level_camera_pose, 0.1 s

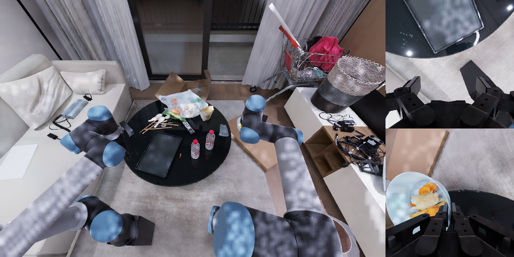R 297 681 530, 13 96 26, -48 29 -83, 4. L -374 691 390, -1 100 -4, 70 -2 -71, 85. Camera 1000, -1 78 62, 100 1 0
R574670383513596526452529417004 L406673347499600496570498429085

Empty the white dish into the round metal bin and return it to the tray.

R602682383515596522434526430000
